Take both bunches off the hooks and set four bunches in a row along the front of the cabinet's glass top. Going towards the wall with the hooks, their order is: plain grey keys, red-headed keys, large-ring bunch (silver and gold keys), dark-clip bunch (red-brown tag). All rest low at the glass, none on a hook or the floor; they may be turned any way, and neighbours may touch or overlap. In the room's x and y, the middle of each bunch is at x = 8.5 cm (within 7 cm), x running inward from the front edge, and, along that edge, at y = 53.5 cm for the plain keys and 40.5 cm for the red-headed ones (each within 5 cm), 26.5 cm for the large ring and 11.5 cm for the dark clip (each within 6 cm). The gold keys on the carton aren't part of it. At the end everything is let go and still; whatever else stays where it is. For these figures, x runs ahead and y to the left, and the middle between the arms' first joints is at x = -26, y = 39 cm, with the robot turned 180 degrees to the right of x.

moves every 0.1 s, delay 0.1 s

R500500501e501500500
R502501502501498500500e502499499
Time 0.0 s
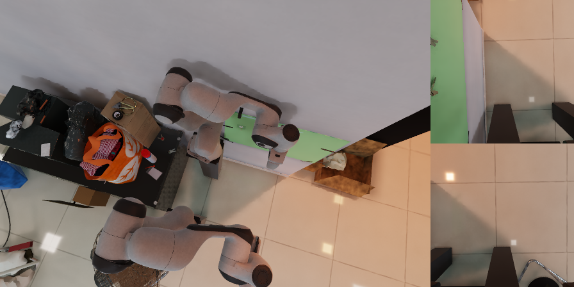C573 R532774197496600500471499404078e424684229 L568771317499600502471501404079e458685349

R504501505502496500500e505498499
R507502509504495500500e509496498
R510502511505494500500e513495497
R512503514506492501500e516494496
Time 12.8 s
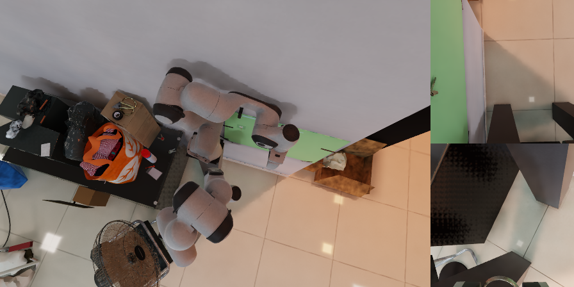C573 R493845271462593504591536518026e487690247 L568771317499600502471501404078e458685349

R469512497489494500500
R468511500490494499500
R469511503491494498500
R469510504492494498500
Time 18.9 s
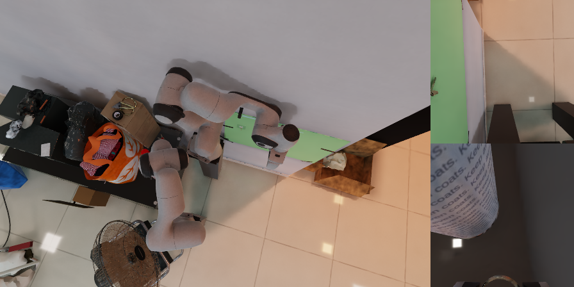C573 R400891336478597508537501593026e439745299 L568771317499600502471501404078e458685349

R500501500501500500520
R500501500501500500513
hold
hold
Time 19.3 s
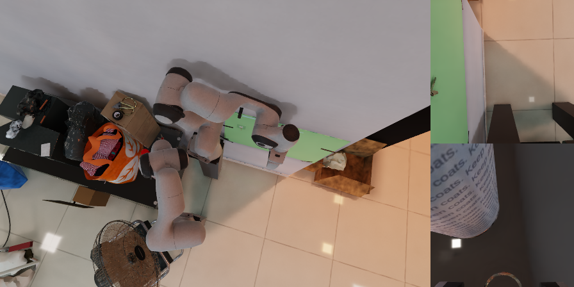C573 R400891336477597509537500593046e439745299 L568771317499600502471501404078e458685349

hold
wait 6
R503486500500499499500
R505471501
R514471507499492496500
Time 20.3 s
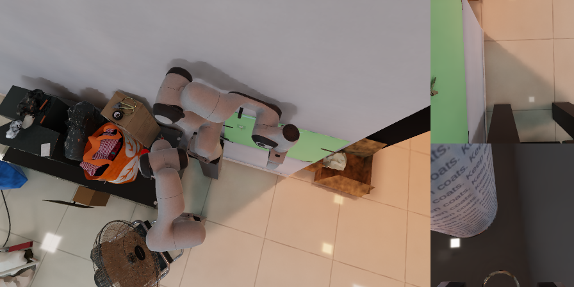C573 R401888336478597509536499593045e439743299 L568771317499600502471501404078e458685349

R522482512498486493500
R527496518498484492500
R525498518499483492500
R521496516498484492506
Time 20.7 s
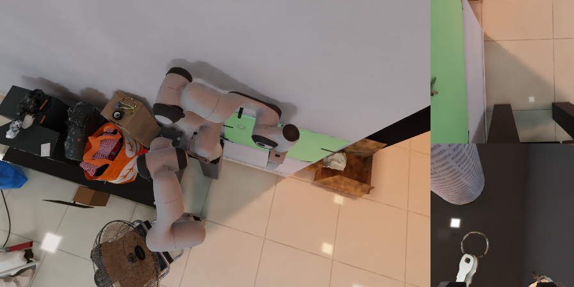C573 R410882342486599504516498599045e440734297 L568771317499600502471501404078e458685349

R519496514499487493506
R514497511499490495500
R509499505499495497500
R508499504499496497500
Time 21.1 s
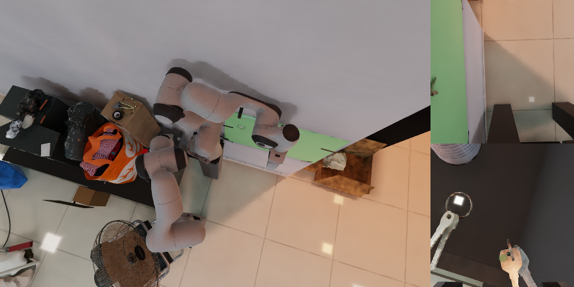C573 R417880347494600501499499600050e439733296 L568771317499600502471501404078e458685349

R507498505500494497500
R508498506500495497500
R507498505499496498500
R506499504499496498500
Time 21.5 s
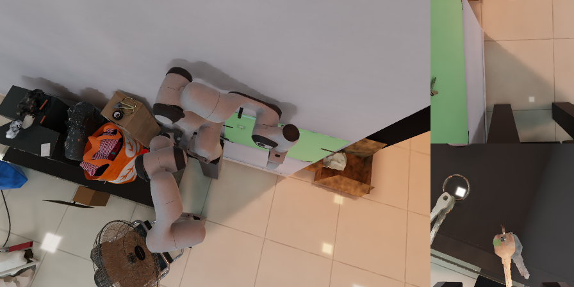C573 R420880349497600501491499600050e439733296 L568771317499600502471501404078e458685349

R506498504499496498500
R507498504500496498500
R505499503500497498500
R502499501
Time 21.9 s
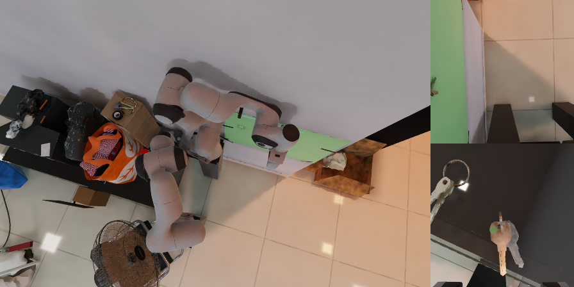C573 R422880351500600500486500599050e439733296 L568771317499600502471501404078e458685349

hold
hold
hold
hold
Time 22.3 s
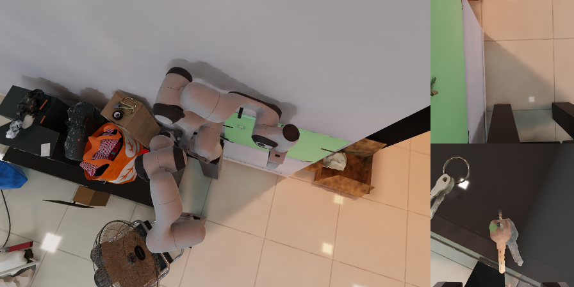C573 R422880351500600500485500599050e439733296 L568771317499600502471501404078e458685349

hold
hold
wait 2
R488507498499497500500
R479512496499494500500
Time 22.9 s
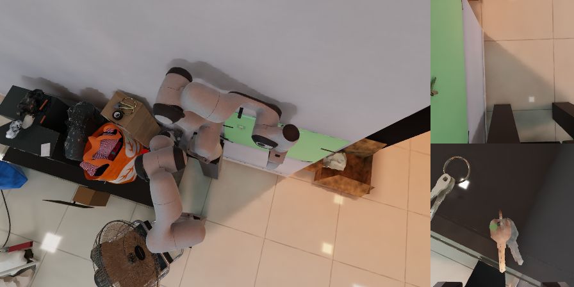C573 R422880351500600500484500599050e438733296 L568771317499600502471501404078e458685349

R481512497500496500500
R490514499501498500500
R497514501
R495517500500498501500
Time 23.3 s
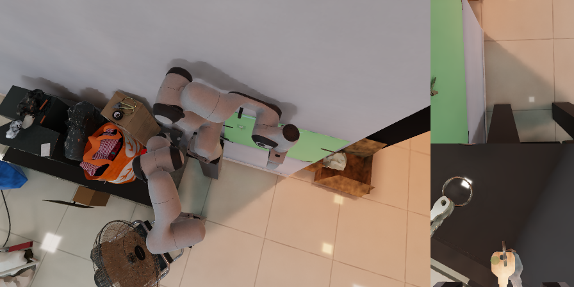C573 R416884349501600500479501598050e435737296 L568771317499600502471501404078e458685349

R495515500
R498510501
R500507501
R500506500
